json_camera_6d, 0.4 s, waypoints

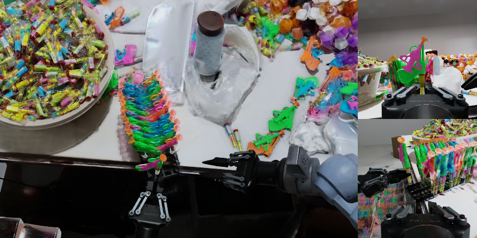R 58 109 1115, -87 -2 49, 28 -85 45, 25. L -45 109 1096, 16 -95 28, 98 17 3, 10. Camera 1093, 0 -46 -89
{"right": {"position": [0.058, 0.109, 1.115], "rotation": [-0.409, -0.528, -0.744, 0.276, -0.849, 0.450], "gripper": 0.025}, "left": {"position": [-0.045, 0.109, 1.096], "rotation": [0.080, -0.273, -0.959, 0.985, 0.172, 0.034], "gripper": 0.010}}

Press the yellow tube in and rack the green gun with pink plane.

{"right": {"position": [0.052, 0.107, 1.117], "rotation": [-0.434, -0.523, -0.733, 0.275, -0.852, 0.445], "gripper": 0.025}, "left": {"position": [-0.056, 0.108, 1.100], "rotation": [0.101, -0.268, -0.958, 0.987, 0.146, 0.063], "gripper": 0.000}}
